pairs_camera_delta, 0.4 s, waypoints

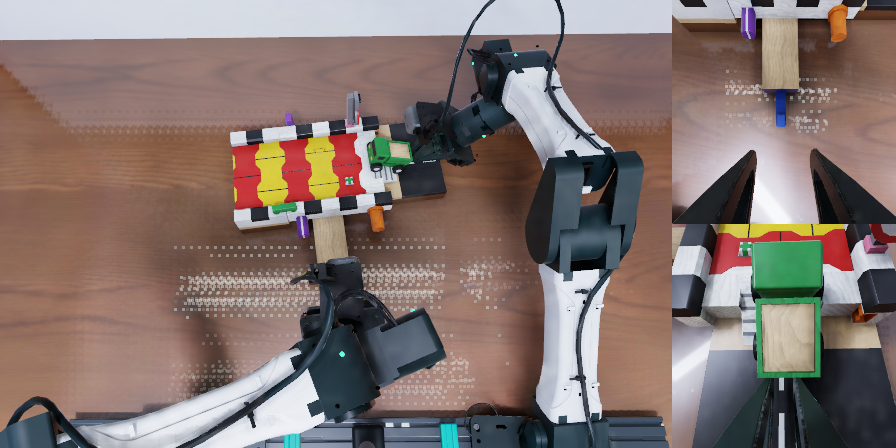R 142 -122 834, -68 34 65, -12 -92 37, 15. L 7 124 658, -3 -17 98, 99 -12 1, 40. Camera 794, -2 -35 -93

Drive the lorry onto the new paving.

R: position x=-18 y=-5 z=-13 rotation rx=+0.3 ry=-0.7 rz=-0.3 grip=-1 | L: position x=+0 y=+0 z=+0 rotation rx=+0.1 ry=+0.1 rz=+0.0 grip=+1
